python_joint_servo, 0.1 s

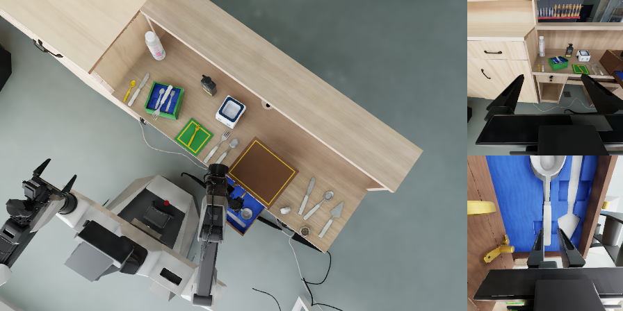R joints 25 138 -87 45 -19 124, 334 -223 46, -7 -32 -95, -99 14 3, 23. L joints -1 0 -1 -1 0 1, 126 327 284, 100 0 -9, 0 -100 -1, 105. Camera 355 -239 1499, 10 6 -99, 51 -86 0
right.servo_j([0.442, 2.403, -1.525, 0.780, -0.330, 2.167])
right.gripper.move(0.023)
left.servo_j([-0.013, 0.002, -0.020, -0.016, 0.009, 0.021])
left.gripper.move(0.105)

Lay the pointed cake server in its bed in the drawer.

right.servo_j([0.310, 2.178, -1.234, 0.618, -0.281, 1.924])
right.gripper.move(0.024)
